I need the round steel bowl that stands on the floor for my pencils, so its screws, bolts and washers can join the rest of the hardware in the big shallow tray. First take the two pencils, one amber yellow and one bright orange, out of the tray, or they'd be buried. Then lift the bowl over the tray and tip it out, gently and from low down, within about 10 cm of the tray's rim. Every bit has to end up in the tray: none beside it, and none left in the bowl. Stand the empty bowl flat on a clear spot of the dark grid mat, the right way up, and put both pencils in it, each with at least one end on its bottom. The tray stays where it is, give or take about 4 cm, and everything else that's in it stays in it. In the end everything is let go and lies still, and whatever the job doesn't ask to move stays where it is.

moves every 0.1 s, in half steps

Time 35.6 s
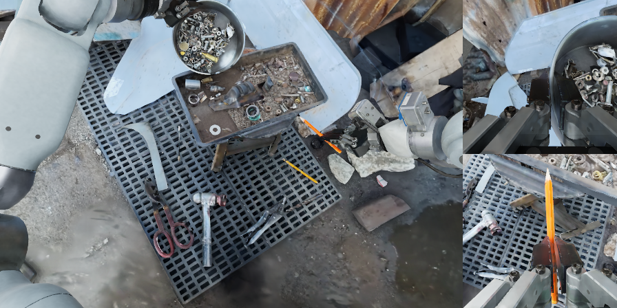C569 R573667324454583532560502580005e665544262 L502639382560554559549534420005e433619256

L507476478534500506495
L506474472540498506495
L512478463540502506495
L512482461538502506495
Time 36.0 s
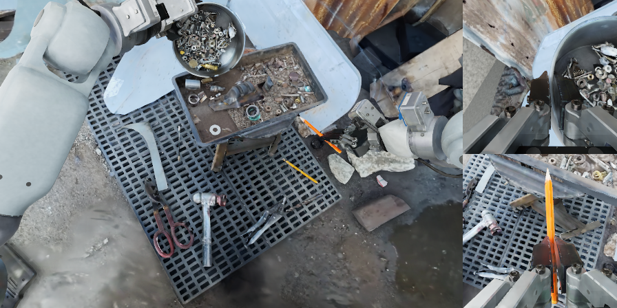C569 R573667324454583532560502580005e665544262 L503634377557537573547558434005e427623241

L510486461538500504495
L513488459538500504495
L513492457534500504495
L511492459534500504495
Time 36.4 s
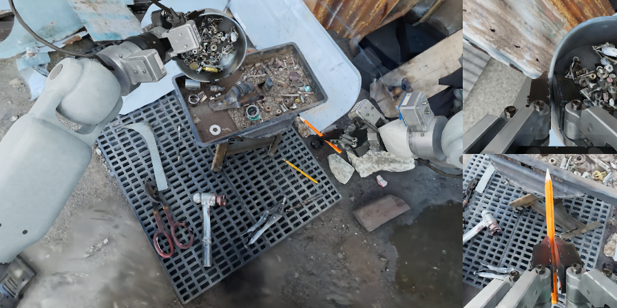C569 R573667324454583532560502580005e665544262 L504632370556521580545574450005e423624229

L511494459534500504495e495514448
L511498459532500504495e499516450
L509498456532500504495
L509500456532502504495
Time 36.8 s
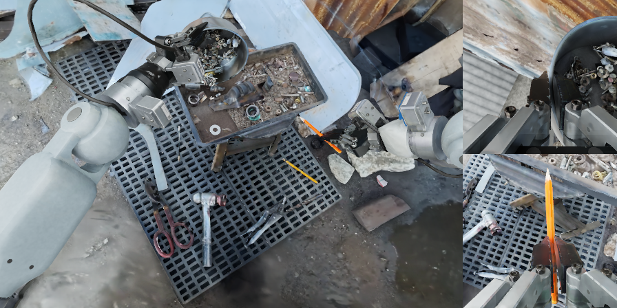C569 R573667324454583532560502580005e665544262 L506631361555500583542587472005e422626219

L509502456530502504496
L507504456530500502495
L507504456532500502496
L509506456532500502496
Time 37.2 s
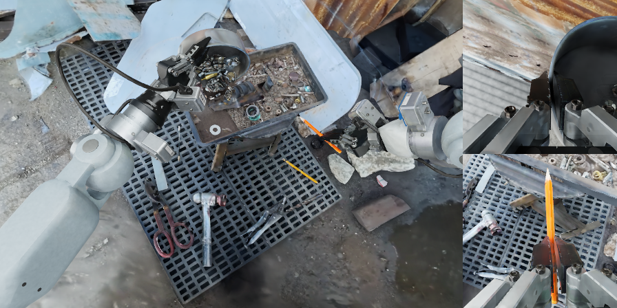C569 R573667324454583532560502580005e665544262 L507630353556482581539592494005e423628212

L507506458530500504496
L506508460530500504496
L504506462530500502496e523536479
L502508464530498502496e527538482
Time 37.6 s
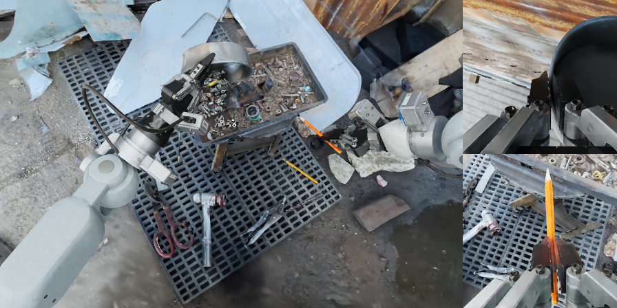C569 R573667324454583532560502580005e665544262 L509630344558465574536592515005e426633209

L498504468530498502496
L500504470530500504496
L502508470530500504496
L502512474528498504496
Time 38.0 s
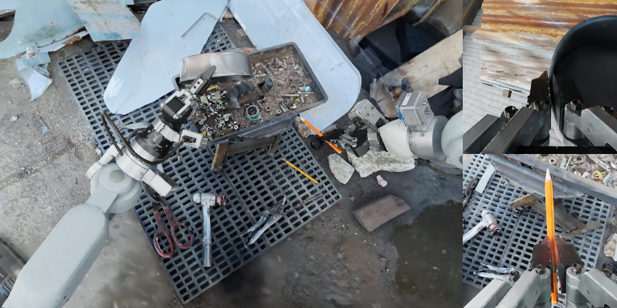C569 R573667324454583532560502580005e665544262 L509630338559452565534588534005e429638208

L501510486516498501496
L499508490512500501496
L501506486516500503496
L501508488514500503496
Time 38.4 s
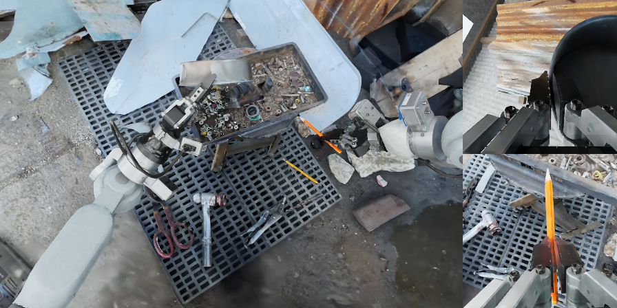C569 R573667324454583532560502580005e665544262 L510631334560445559532583546005e432641209

L502508494508500501496
L500506496506500500496
L502506492508500501496
L501508490510498501496
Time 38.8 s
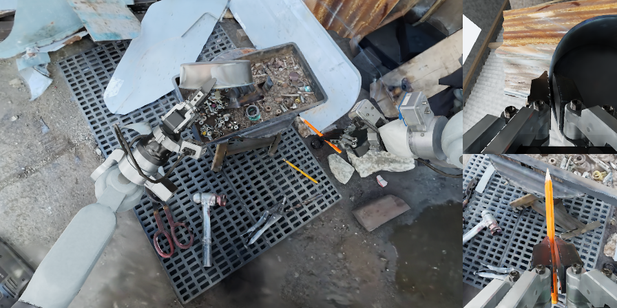C569 R573667324454583532560502580005e665544262 L510631333560442555531581550005e433642210

L503508490508500501496
L502508494
hold
hold
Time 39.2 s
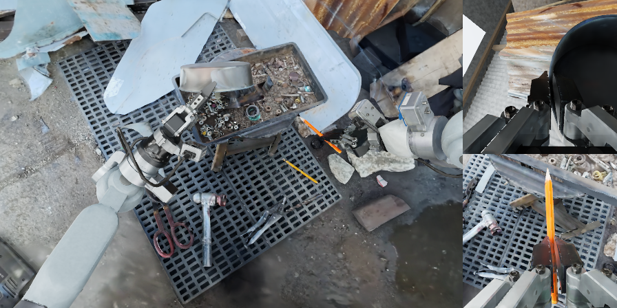C569 R573667324454583532560502580005e665544262 L510632332560441554531579552005e434643210

hold
hold
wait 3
L515490479498500498496
L531480458496500498496
